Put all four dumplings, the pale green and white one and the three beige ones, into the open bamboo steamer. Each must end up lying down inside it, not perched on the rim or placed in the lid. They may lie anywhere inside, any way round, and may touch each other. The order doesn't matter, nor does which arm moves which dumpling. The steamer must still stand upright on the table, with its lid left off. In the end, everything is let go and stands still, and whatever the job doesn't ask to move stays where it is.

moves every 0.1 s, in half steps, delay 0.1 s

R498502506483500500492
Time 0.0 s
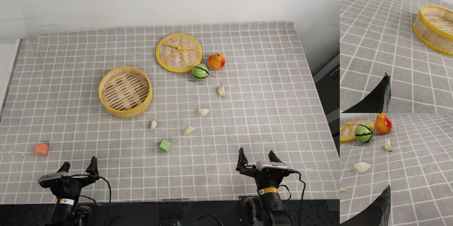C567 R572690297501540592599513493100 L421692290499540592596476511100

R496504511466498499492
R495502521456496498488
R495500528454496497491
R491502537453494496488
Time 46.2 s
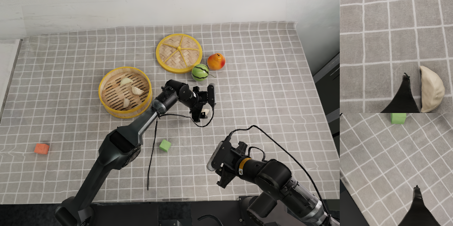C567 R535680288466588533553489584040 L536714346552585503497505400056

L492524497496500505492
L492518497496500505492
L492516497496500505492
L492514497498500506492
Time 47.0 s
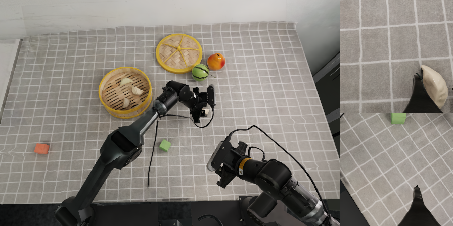C567 R535680288466588533553489584040 L536715346552586502497505400035

L492512497499500504492
L494510498499500504492
L497502501499500502492
L500500500500500500492
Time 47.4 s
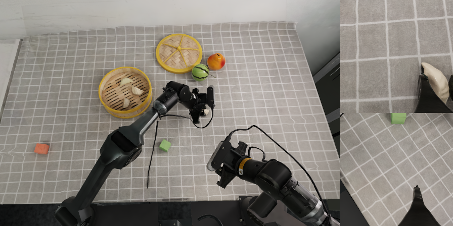C567 R535680288466588533553489584040 L535717345550587502497504400023

L500500500500500500492
L500500500500500500492
L499498502500500500492
L500500500500500500495
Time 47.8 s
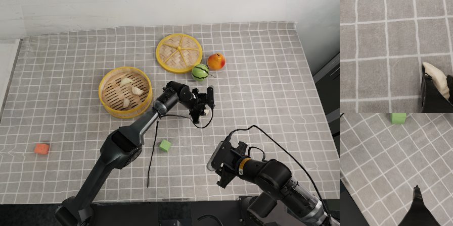C567 R535680288466588533553489584040 L535717345550587501497503400018

L500498500500500500495
L497462503503498497506
L494424504509498492500
L473392510510494491500
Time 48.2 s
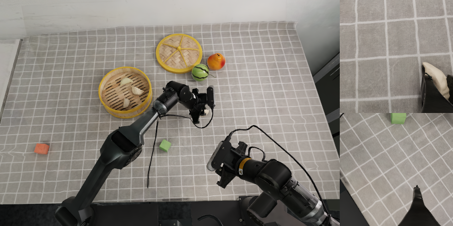C567 R535680288466588533553489584040 L534712345551586502497504400018

L456370517512492489500
L464404517509492492500
L478446514506496496500
L490482505
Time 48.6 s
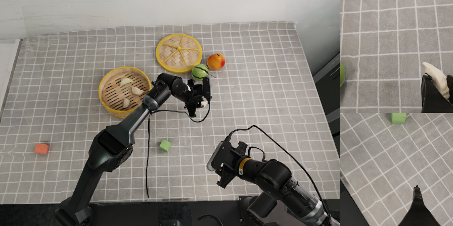C567 R535680288466588533553489584040 L529698348554584508501509400018

L499494497
L501494498
L501492498
L501492498
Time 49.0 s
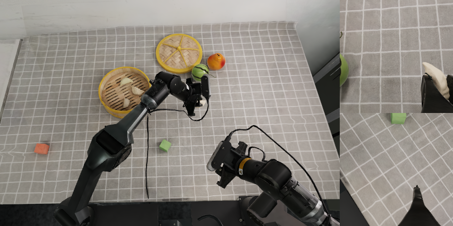C567 R535680288466588533553489584040 L529698347553584508501509400018

L502494501
L502494501
L501494498
L502494501
L502496501
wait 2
L473490505501494503500
L446480511502490505500
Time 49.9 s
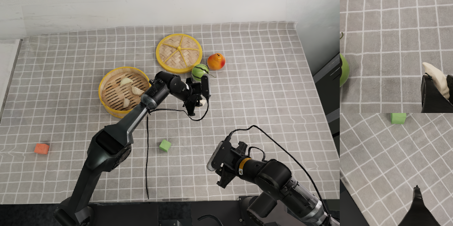C567 R535680288466588533553489584040 L528698347553584508501509400018

L433478517504488508500
L421484526506486508500
L414492530505484510500
L408498528504484512500
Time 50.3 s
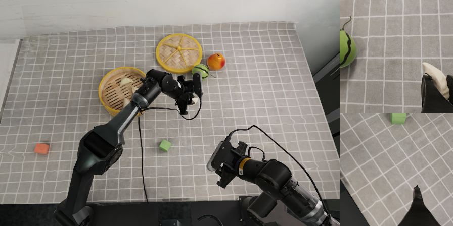C567 R535680288466588533553489584040 L515693349548587512507510401018

L429500522505486510500
L429502522506486508500
L423502522506486508500
L414504523505484510500
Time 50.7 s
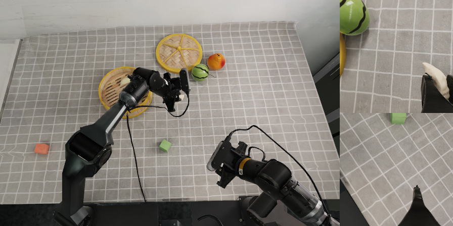C567 R535680288466588533553489584040 L505693351543589516512512402018

L429502522506488508500
L426504523506488508500
L420504523505486510500
L412504523507486511500
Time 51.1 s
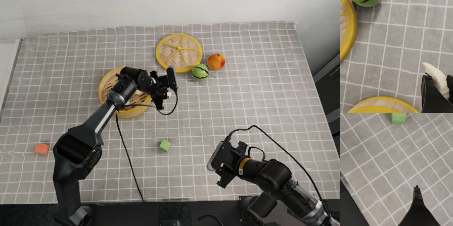C567 R535680288466588533553489584040 L493692354537591521518515403018

L428504520506488508500
L427504522506488508500
L420504523507486511500
L412504523507486511500
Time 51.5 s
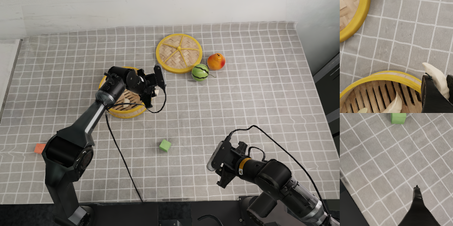C567 R535680288466588533553489584040 L481692356531592525524518405018

L428504518508488509500
L426506519506488508500
L419508521507486511500
L411508520507486511500
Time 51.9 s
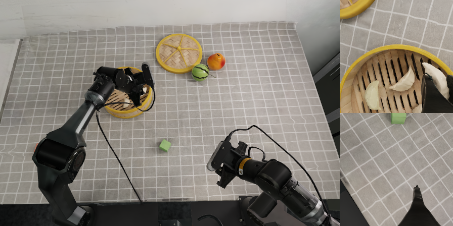C567 R535680288466588533553489584040 L469692358524592530529522407018

L426508517505488510500
L426510519505488510500
L421514520505488510500
L413518521504486512500
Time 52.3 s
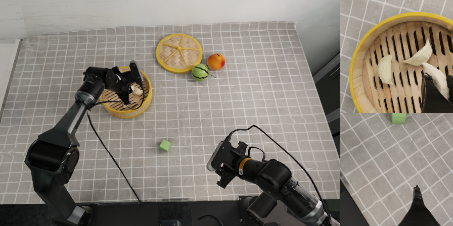C567 R535680288466588533553489584040 L457693361517593533534526410018

L426516517503488510500
L436526514501492511500
L446536511499494510500
L452542509497494509500
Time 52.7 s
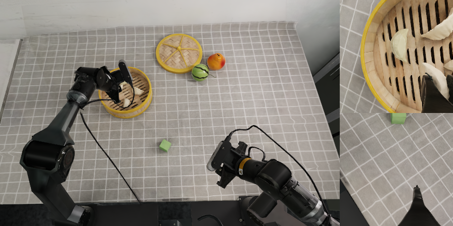C567 R535680288466588533553489584040 L445696363510593535538529412018

L457546509496494507500
L468540508496496507500
L477540505494498504500
L487538502494500504500
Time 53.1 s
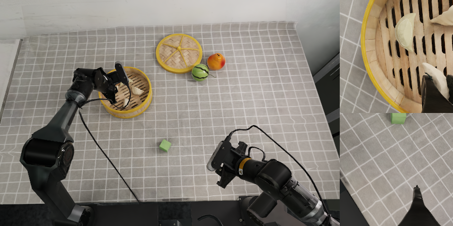C567 R535680288466588533553489584040 L441699364507594533539528412018

L490536503495500502500
L493536502495500502500
L493536502495500502500
L493534502495500502500
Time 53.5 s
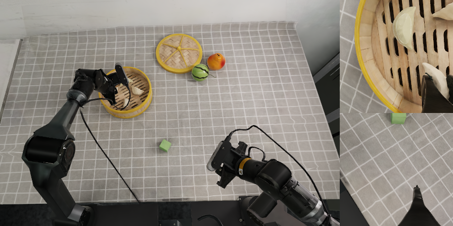C567 R535680288466588533553489584040 L441703364506595531539526412018

L493534502495500502500
L493528502497500503522
L493520502497500503522
L493516502499500502513
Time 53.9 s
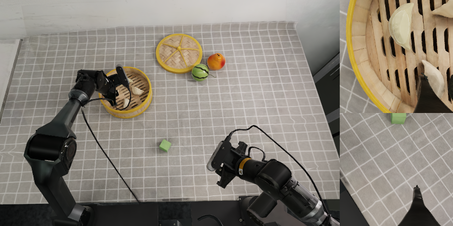C567 R535680288466588533553489584040 L441705364506595530539525411038

L495516502
L495516502
L495516502
L496514501
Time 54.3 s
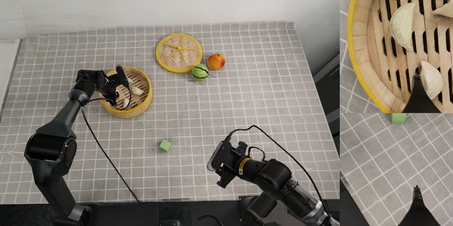C567 R535680288466588533553489584040 L441706364506595530539526411039

L494510498
L496506499
hold
hold
